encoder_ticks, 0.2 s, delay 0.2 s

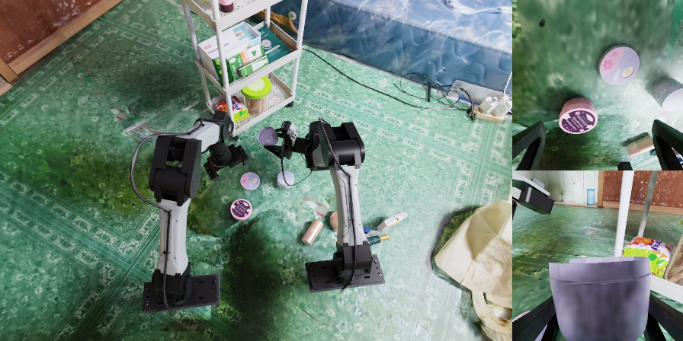R joints -1 154 74 63 -65 -18, 501 -87 149, 42 90 -12, 91 -41 5, 66. L joints -18 132 92 -49 12 -39, 391 67 145, -7 -20 -98, 37 -92 16, 97. Camera -114 14 1070, 47 -3 -88, -11 -99 -2
2033,3798,2892,2760,1303,1842,66,1845,3555,3092,1485,2189,1607,97

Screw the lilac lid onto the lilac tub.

1957,3751,2863,2753,1278,1828,25,1756,3685,3180,1469,2070,1409,98
